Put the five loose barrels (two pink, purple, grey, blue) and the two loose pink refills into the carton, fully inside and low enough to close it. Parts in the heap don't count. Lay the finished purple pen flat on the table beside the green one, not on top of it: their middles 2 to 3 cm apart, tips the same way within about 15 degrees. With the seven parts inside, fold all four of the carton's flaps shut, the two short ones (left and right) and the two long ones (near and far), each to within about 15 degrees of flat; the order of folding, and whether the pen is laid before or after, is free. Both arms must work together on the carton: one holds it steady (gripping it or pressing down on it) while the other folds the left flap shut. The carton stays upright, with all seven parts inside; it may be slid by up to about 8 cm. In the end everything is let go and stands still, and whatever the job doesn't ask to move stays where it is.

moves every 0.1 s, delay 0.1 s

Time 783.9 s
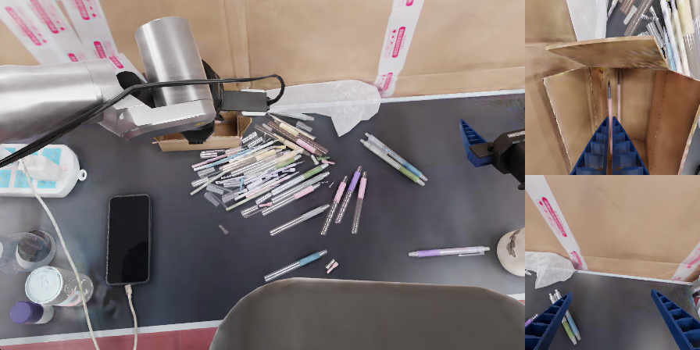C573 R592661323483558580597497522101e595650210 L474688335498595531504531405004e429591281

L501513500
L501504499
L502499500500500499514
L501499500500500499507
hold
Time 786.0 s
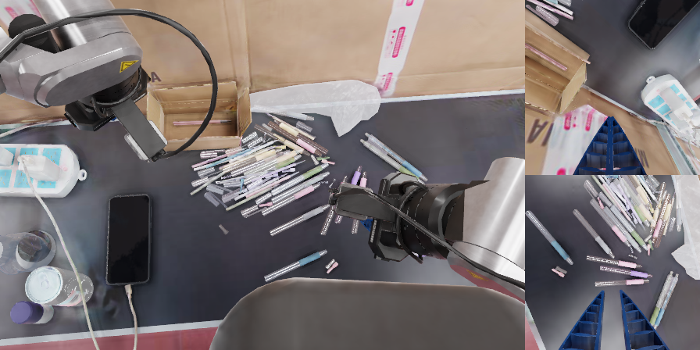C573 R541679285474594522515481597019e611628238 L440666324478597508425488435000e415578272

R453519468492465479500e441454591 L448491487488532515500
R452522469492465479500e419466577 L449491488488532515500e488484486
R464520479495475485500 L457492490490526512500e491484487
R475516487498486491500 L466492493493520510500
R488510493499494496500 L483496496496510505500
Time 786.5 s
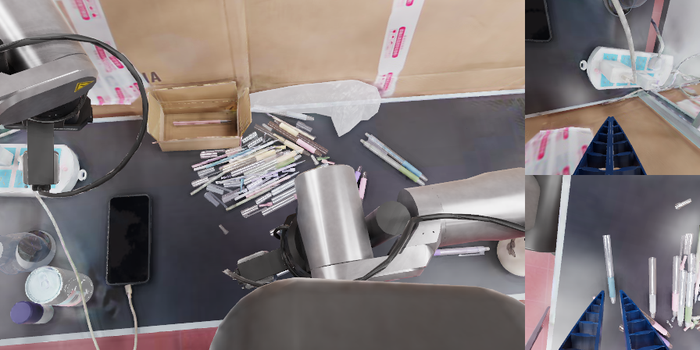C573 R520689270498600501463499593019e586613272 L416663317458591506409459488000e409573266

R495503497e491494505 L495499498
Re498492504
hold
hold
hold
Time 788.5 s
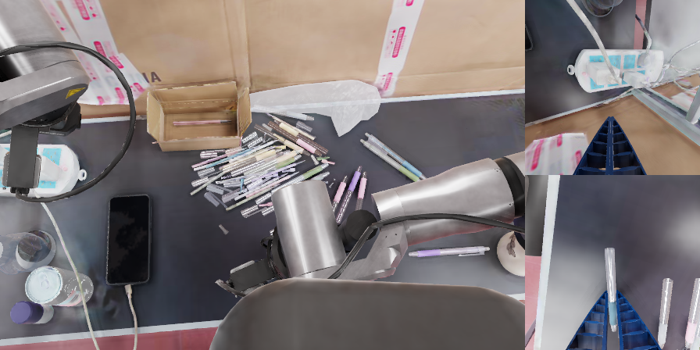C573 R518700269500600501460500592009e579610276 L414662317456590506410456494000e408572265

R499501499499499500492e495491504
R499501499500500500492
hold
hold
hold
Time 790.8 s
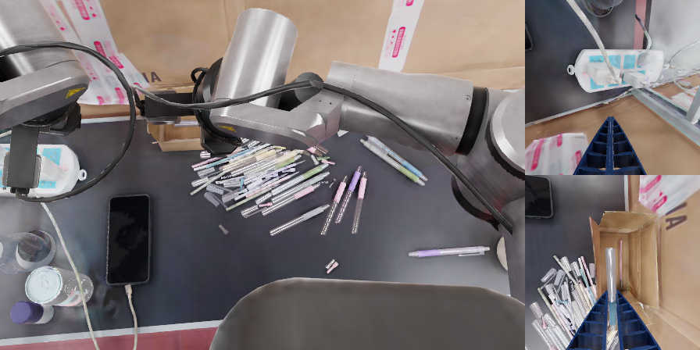C573 R482671324473593524494474596009e560595281 L414662317456590506410456494000e408572265

R498499499
R498499499
R498500499
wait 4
R491512513501501501492
R483524527502503502492
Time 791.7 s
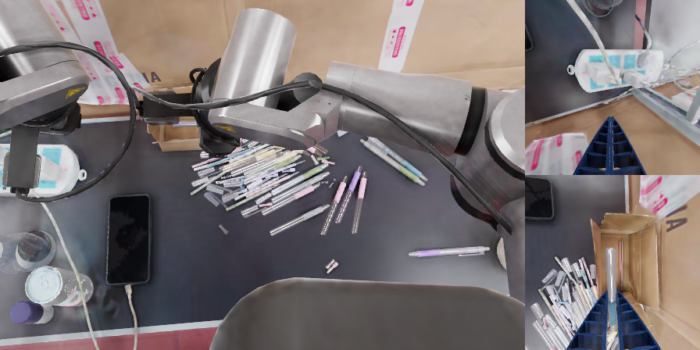C573 R481672324472593524493473596009e558596280 L414662317456590506410456494000e408572265

R484540527501504502492
R487549523501504502492
R494543512501503502492
R499532503
R502517500
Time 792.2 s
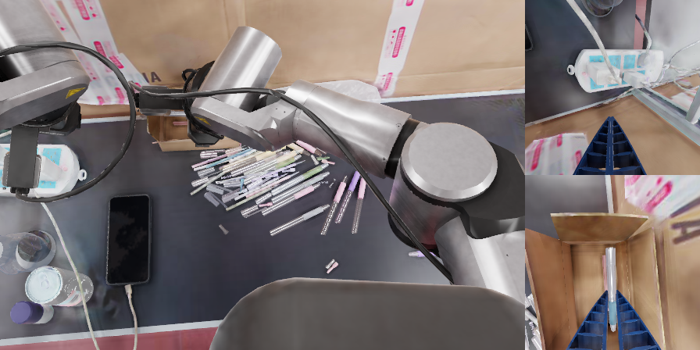C573 R474689335469591528499470595009e545607277 L414662317456590506410456494000e408572265

R501507499
R501502500500501500514
R500502500500501500507
hold
hold
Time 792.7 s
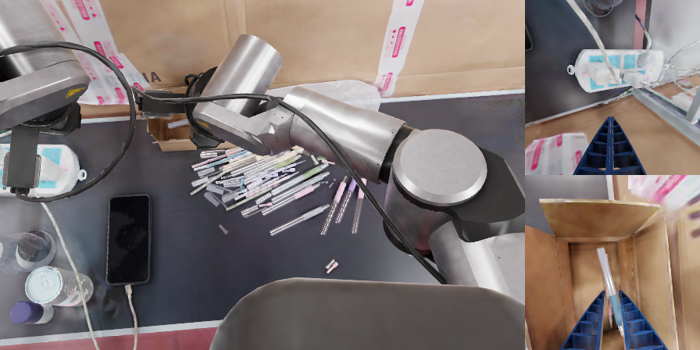C573 R474692335469591528500470595017e544608276 L414662317456590506410456494000e408572265

hold
hold
hold
hold
hold
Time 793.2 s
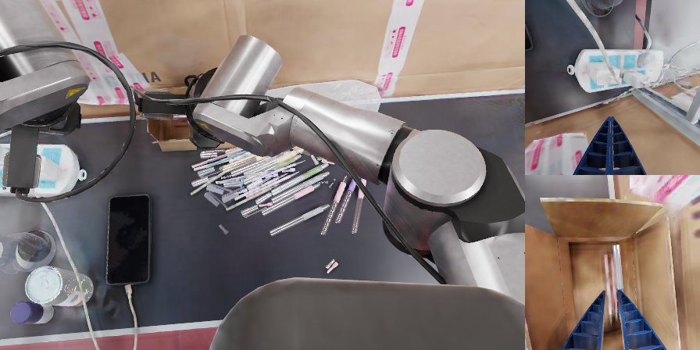C573 R474692335469591528500470595016e544608276 L414662317456590506410456494000e408572265

hold
R501485498
R501470496
R512455489500497498500
R522449479499495496500
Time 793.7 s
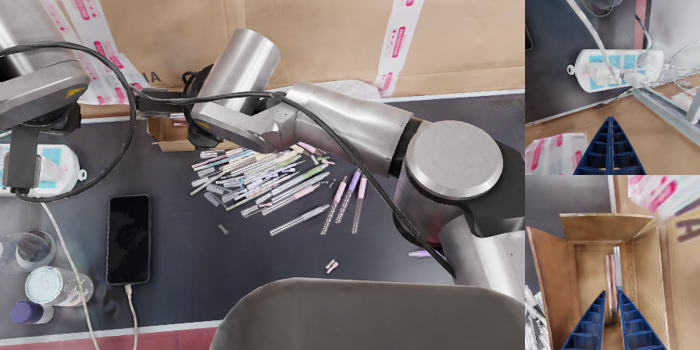C573 R475685332470592527500472596016e548605278 L414662317456590506410456494000e408572265

R536467467496491493500
R544487459495488490500
R551501455494487489500
R551504454494487489500e538497498
R552510454493488488500e534499496
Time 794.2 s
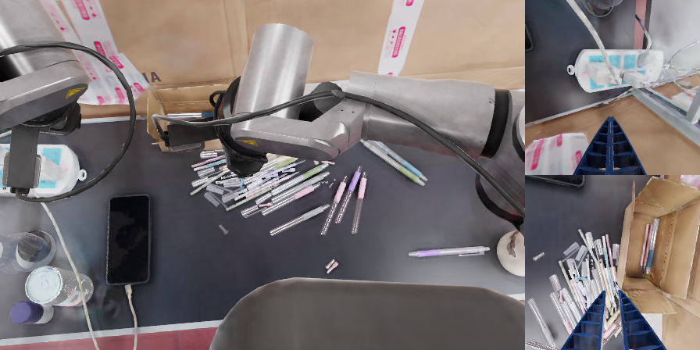C573 R494676313481597515478481596016e567595280 L414662317456590506410456494000e408572265

R549514454493488489500
R546523459494488489500
R543530463494488489500
R532528473495492493500
R522523482497496496500e506500498
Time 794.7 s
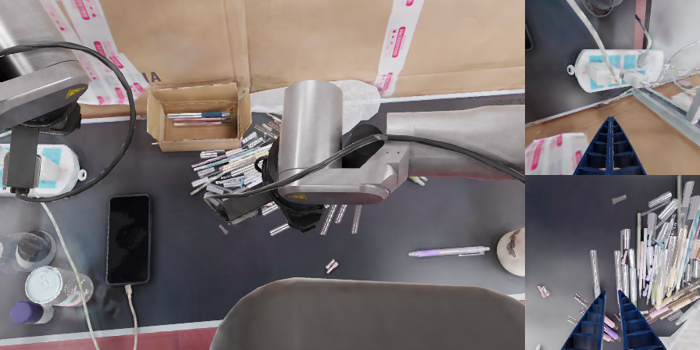C573 R516686292498600502456497590016e578597279 L414662317456590506410456494000e408572265

R511512492e502496500
R506502498
R501498502
R501498502
R501499502
R501499502
R501499501
hold
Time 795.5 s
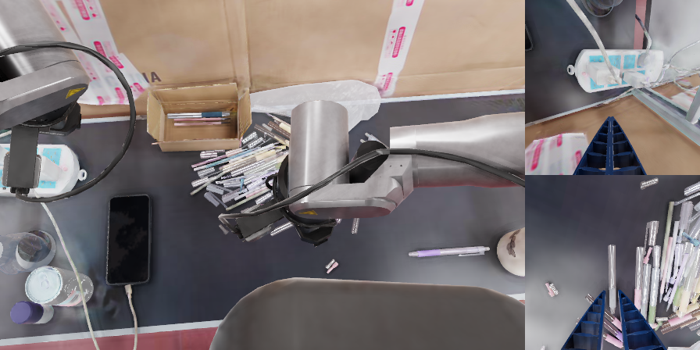C573 R520691289500600500454500589016e579597278 L414662317456590506410456494000e408572265

hold
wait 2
R500509500
R499519500500501500500
R500522498
R499518496
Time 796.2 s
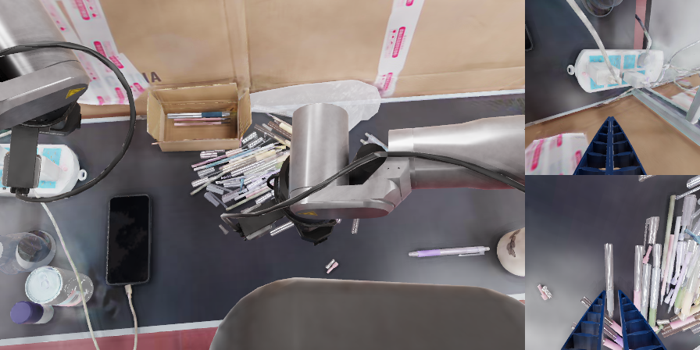C573 R520695290500600501455500589016e579599278 L414662317456590506410456494000e408572265

R499513497
R498510497
R498506498
R498503499
R499502499500500500484
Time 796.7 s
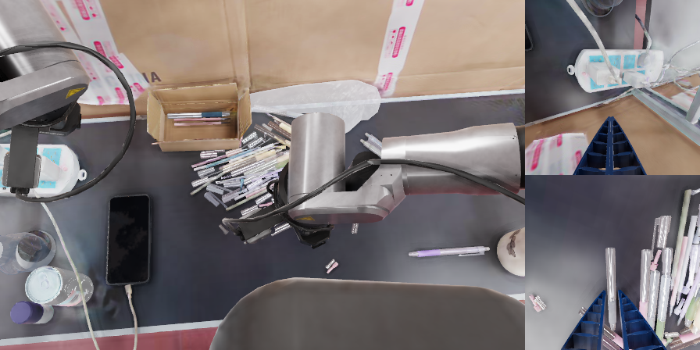C573 R520699290500600500455500589016e578602278 L414662317456590506410456494000e408572265

R499502498500500500484
R498502498500500500492
R498502497499499500492e497497501
R498501497499499500492
R499501498
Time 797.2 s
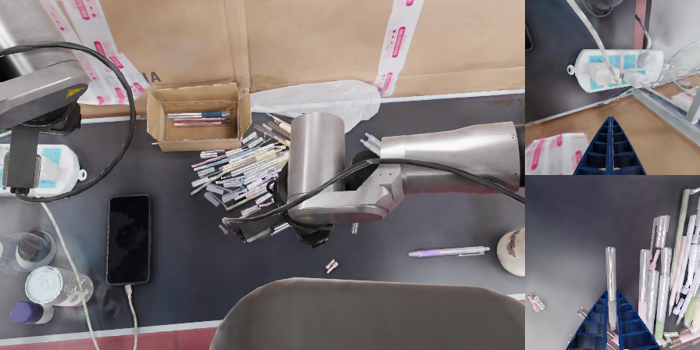C573 R520699290500600500455500590009e578601278 L414662317456590506410456494000e408572265

R499502498
R499502498
R499501498
R499501498
R496487502501501501492
R492472505501503502492
R483453518504507506492
R476444527506510509492
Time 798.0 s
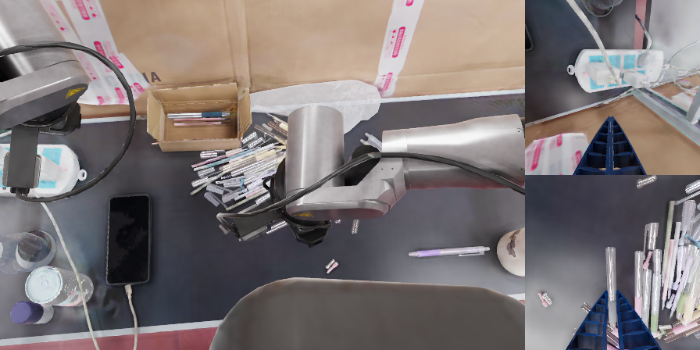C573 R518692290498600501458499591009e577598279 L414662317456590506410456494000e408572265

R465450537507510511492
R458460543507510511492
R452474547507511510492
R448482548507511510492
R448487549507511510492
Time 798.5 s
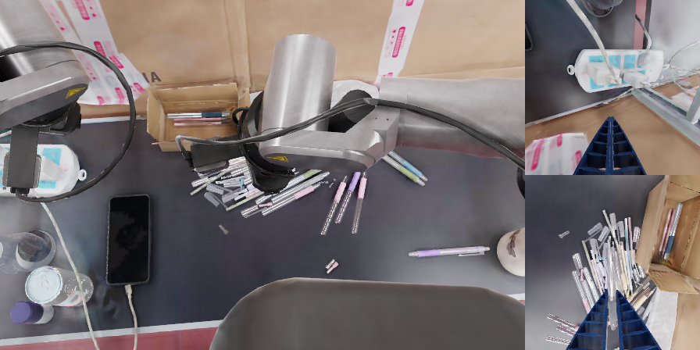C573 R499674310482597514478483596009e571591280 L414662317456590506410456494000e408572265

R448486549506511511492
R452503546506511510492
R456519543506510509492e456528494
R475541525502506505492e466535491
R490553510499502502492
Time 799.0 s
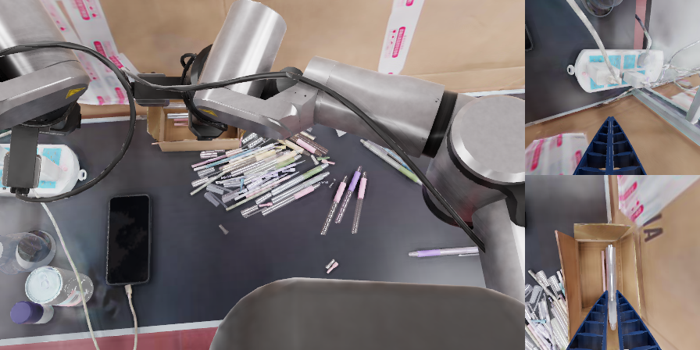C573 R475675333470591528498470595009e552598279 L414662317456590506410456494000e408572265

R499545503
R500532501
R499514501
R500505500
R499500500500500500514
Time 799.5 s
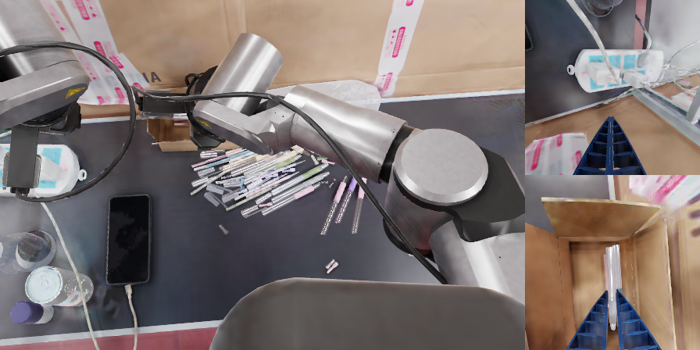C573 R474691335470591528500471596009e544608276 L414662317456590506410456494000e408572265

R499499500500500500507
hold
hold
hold
hold
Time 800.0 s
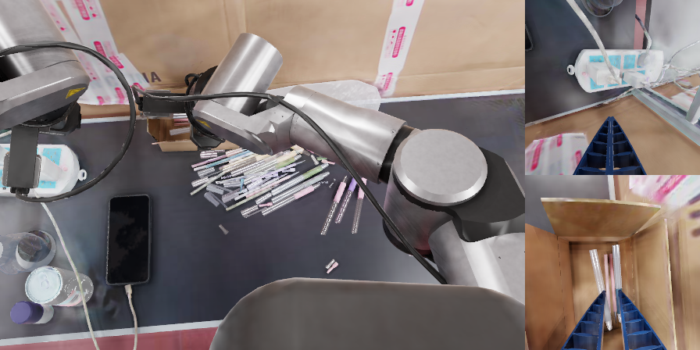C573 R474691335470591528500471596016e544608276 L414662317456590506410456494000e408572265

hold
hold
hold
hold
hold
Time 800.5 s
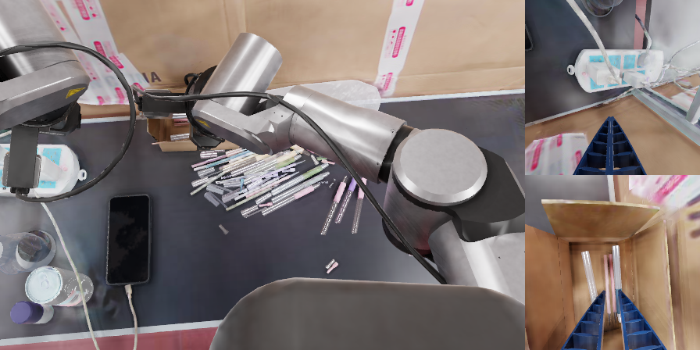C573 R474691335470591528500471596016e545608276 L414662317456590506410456494000e408572265

R501485498
R501469496
R518456491501494498500
R533452483501487496500
R552471478500479493500
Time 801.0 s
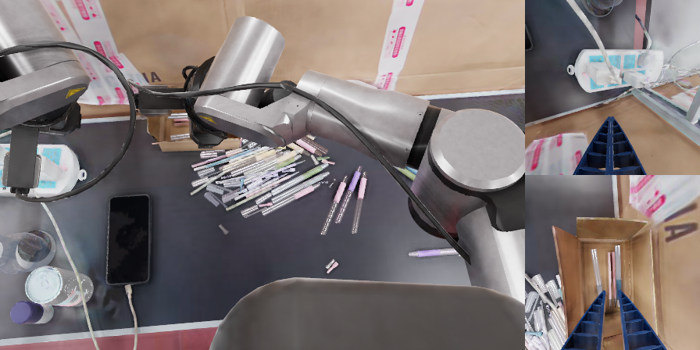C573 R478679330470592525493472596016e553602279 L414662317456590506410456494000e408572265

R561490474500472490500
R569504471499471489500
R568507470499471489500e553501490
R569508470499471488500e549501487
R566507470498471489500
